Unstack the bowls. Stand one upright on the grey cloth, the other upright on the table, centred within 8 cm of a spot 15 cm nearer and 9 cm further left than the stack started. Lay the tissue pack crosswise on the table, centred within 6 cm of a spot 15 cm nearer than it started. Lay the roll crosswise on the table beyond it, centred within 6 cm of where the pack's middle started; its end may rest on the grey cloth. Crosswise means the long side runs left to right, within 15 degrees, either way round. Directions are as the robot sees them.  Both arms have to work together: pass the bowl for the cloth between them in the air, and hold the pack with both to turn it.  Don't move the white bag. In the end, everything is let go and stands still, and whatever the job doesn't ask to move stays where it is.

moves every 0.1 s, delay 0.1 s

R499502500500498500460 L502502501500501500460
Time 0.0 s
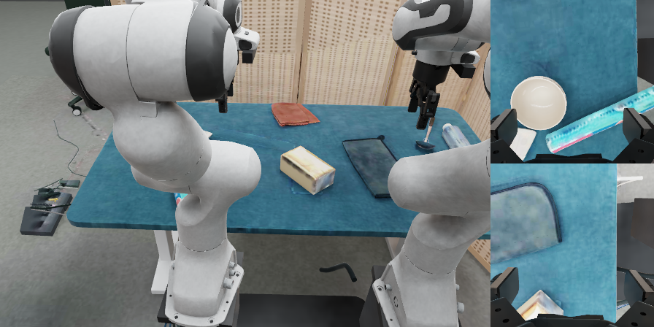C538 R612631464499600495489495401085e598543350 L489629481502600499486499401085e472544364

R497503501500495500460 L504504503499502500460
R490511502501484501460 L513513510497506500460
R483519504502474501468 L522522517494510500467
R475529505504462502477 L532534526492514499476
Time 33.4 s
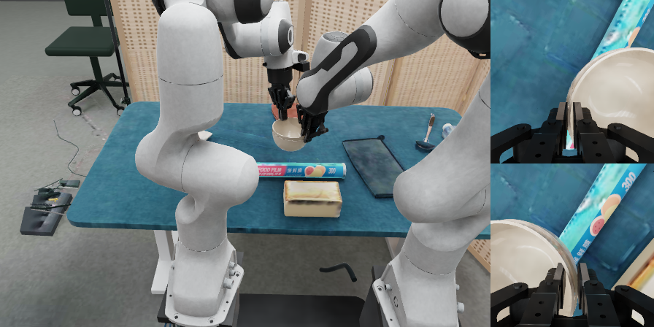C538 R547662490490598519548522415011e595536393 L532658514512598484545480413005e488540425

R498501503 L502502508
R498499502 L502501507
R498499501 L501500506
R498499500 L501500505
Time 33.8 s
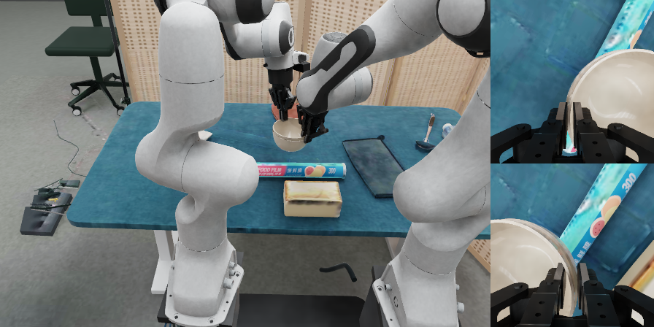C538 R547662491490598519547521414011e595536394 L532659515512598484545480413005e488540426

R498499500 L501500505
R498499500 L501500505
R498499500 L501500505
R498499500 L501500505
R498499499 L501500505
R498499499 L501500504
R498499498 L500500503
R498499498 L501501502
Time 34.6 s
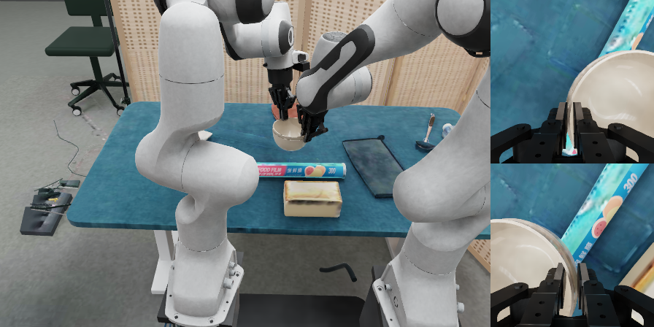C538 R547662492490598518547521414010e595536394 L533659516513598485546480413006e488540427

R499499497 L501501502
R499499497 L501501502
R499499497 L501501502
R499499497 L501501502
R499499497
R499499497
R499499498
R499499498
hold
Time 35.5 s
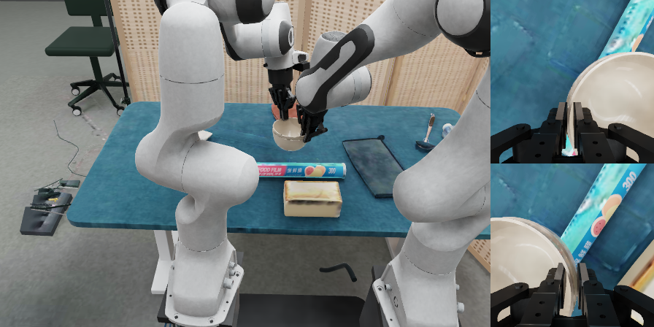C538 R547662491490598518546521414010e595536394 L533659516513598485546480413006e488540427

hold
L499500502501500500524
L499500502501500500524
L499500501500500500523
R502499502501499500493 L498500495498501501515
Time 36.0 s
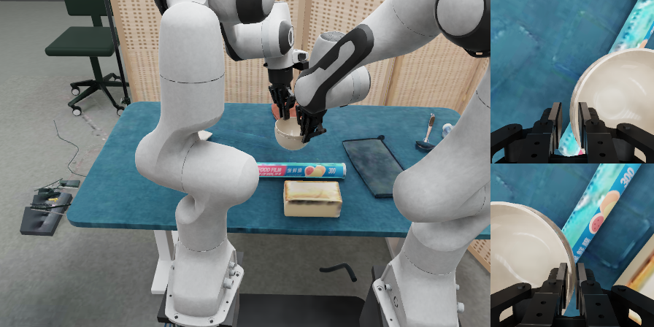C538 R546663490490598517546520413007e595536394 L533659518514598487547482413019e488541427

R503498503501499500493 L498497492498501501506
R503498503501499500493 L499493491498502501500
R503498503 L497483491498502501500
R503498503 L496475492497502501500
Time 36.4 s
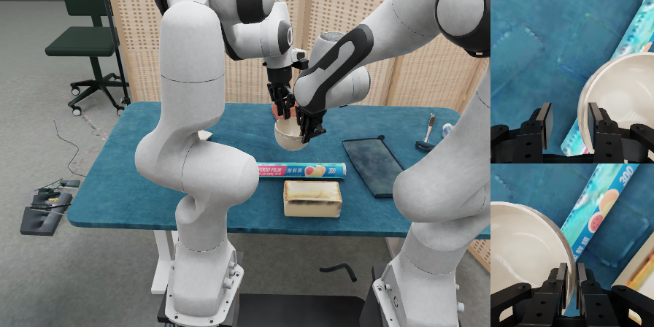C538 R546663490490598517546519413007e595536394 L533658520515598488547483414030e488541428

R505498503 L487477489497502502500
R507499504502498500493 L478482485496503502500
R523500506502493500493 L456493481495504503500
R538502508502489500493 L436502478495506503500
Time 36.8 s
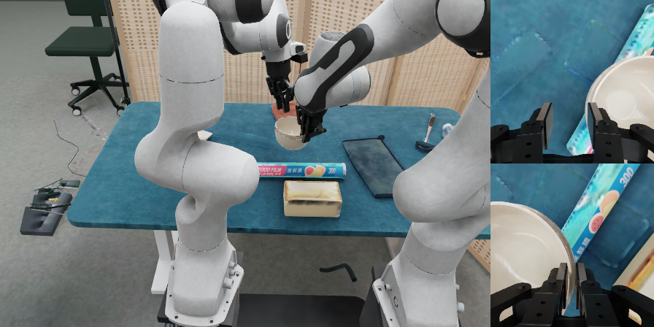C538 R547662491490598517546520413007e595536394 L531655523516598489548483414030e487540427

R561505510502483500493 L418510476494507504500
R577506512502478500493 L408514473494508504500
R587507512502475501493 L406515472494508503500
R590507512503474501493 L408515471495509503500
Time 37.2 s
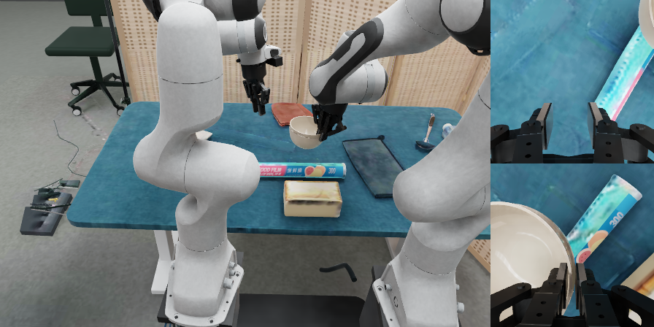C538 R563663494487598516558520421007e598536394 L510659523513598487548482414030e484540427

R589507511502473501493 L411520471495509502500
R587507510502473501493 L414526473496510502500
R585509511502472501493 L425534476496509502500
R585511515502472501493 L434541479496509502500
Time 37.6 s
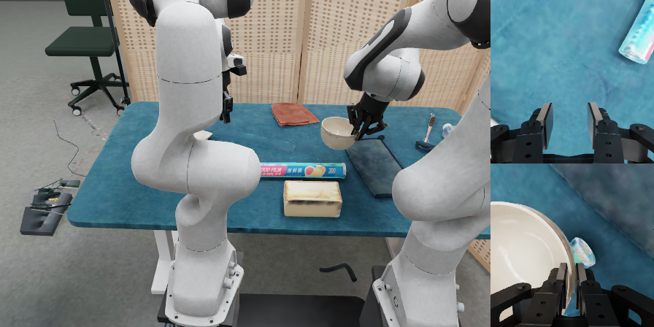C538 R590665497482597513575523438007e603536395 L482665521512598485545481413030e479540429

R585521519502473500493 L457537482496508502500
R585531521501473499493 L475530484496507502500
R574542520500476499493 L491518486497507502500
R563550518500480499493 L500508487497506501500
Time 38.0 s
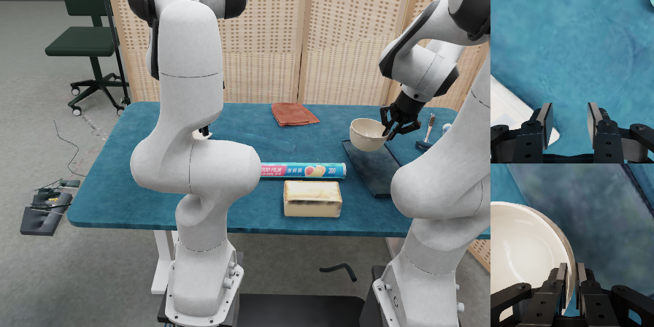C538 R614668499477597512587526458007e606537401 L467676519510598484544481412030e477543434

R542550515499485498493 L502501487498506501500
R525547512499490498493 L502498487498506500500
R513536509499493498493 L502497487498506500500
R507525508500495498493 L503498487497506500500
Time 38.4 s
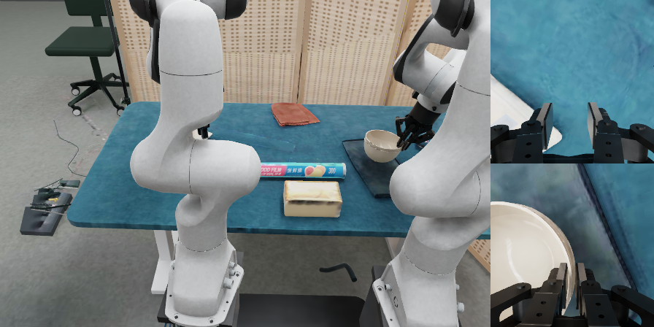C538 R626680502475596507592526470007e607542416 L467678519510598484543481412030e477543436

R506515508501497498493 L503498487497505500500
R507509507501498498493 L503498487497505500500
R508507506501498498493 L503498487497505500500
R509507505501498498493 L503498487497505500500
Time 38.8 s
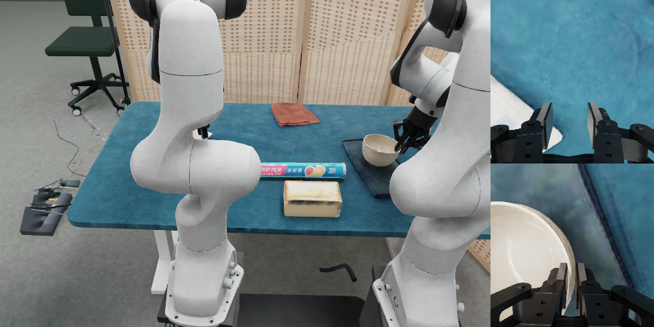C538 R626682502474596507592526471007e607543420 L467678519510598484543481412030e477543436

R508507504501498498493 L503498487497505500500
R508508503501498498493 L503498487497505500500
R508508503501498498493 L502498487497504500500
R508508503501498498493 L502497487497503500500
